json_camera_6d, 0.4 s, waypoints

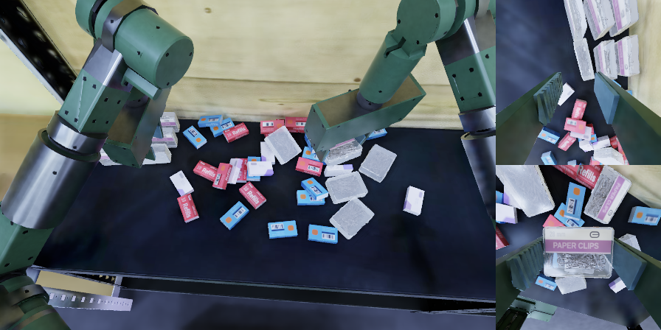R 167 -33 536, 0 38 92, 93 -34 13, 67. L -176 -39 534, -15 37 92, 20 -90 39, 39. Camera 547, -3 -47 -88
{"right": {"position": [0.167, -0.033, 0.536], "rotation": [-0.363, -0.861, 0.356, 0.932, -0.337, 0.135], "gripper": 0.067}, "left": {"position": [-0.176, -0.039, 0.534], "rotation": [-0.969, -0.241, -0.058, 0.200, -0.897, 0.394], "gripper": 0.039}}

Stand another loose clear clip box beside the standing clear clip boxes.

{"right": {"position": [0.091, -0.008, 0.515], "rotation": [-0.634, -0.764, 0.120, 0.659, -0.454, 0.600], "gripper": 0.026}, "left": {"position": [-0.139, -0.013, 0.494], "rotation": [-0.815, -0.457, 0.356, 0.536, -0.827, 0.166], "gripper": 0.040}}
